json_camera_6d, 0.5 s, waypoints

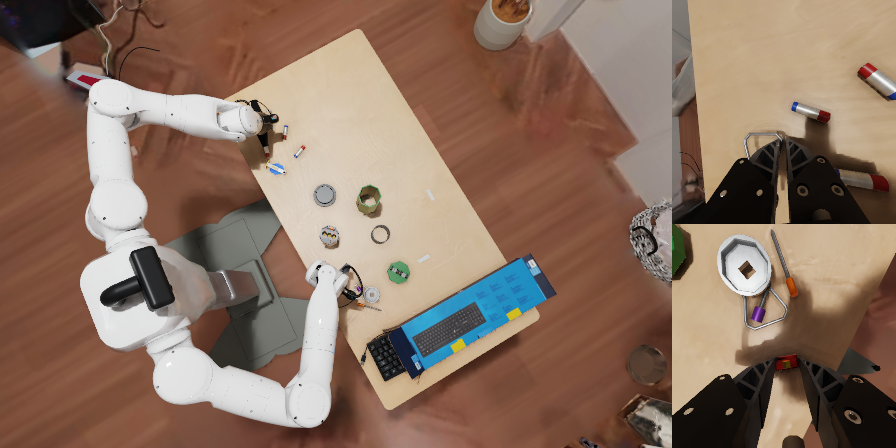R 5 205 1376, 14 24 96, -56 82 -12, 28. L -225 -343 1437, 24 -21 95, 23 96 16, 4. Camera 1407, 0 -14 -99
{"right": {"position": [0.005, 0.205, 1.376], "rotation": [0.819, 0.517, -0.248, -0.556, 0.822, -0.121], "gripper": 0.028}, "left": {"position": [-0.225, -0.343, 1.437], "rotation": [0.943, -0.181, -0.280, 0.230, 0.960, 0.157], "gripper": 0.004}}

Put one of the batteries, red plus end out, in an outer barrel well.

{"right": {"position": [0.005, 0.204, 1.376], "rotation": [0.821, 0.514, -0.250, -0.553, 0.824, -0.121], "gripper": 0.013}, "left": {"position": [-0.227, -0.342, 1.449], "rotation": [0.944, -0.180, -0.277, 0.230, 0.960, 0.158], "gripper": 0.000}}
